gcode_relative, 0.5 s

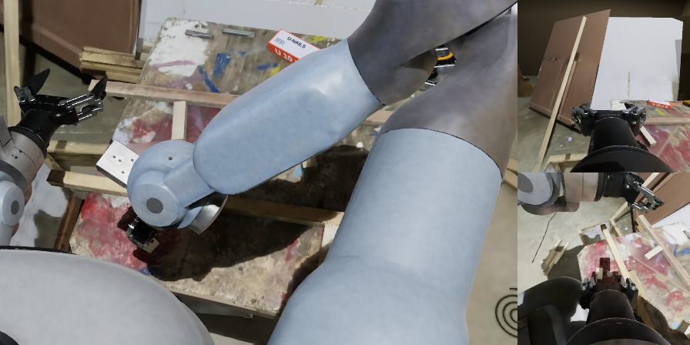R 316 82 60, 21 38 -90, 88 -47 1, 54. L 546 220 153, 95 -12 -28, -14 -99 -2, 103. Camera -6 -206 850, 46 13 -88, 7 -99 -12

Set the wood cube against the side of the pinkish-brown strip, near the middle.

T1 G91 G1 X-13.2 Y6.5 Z-8.0 A0.2 B0.0 C-1.1 S54.1
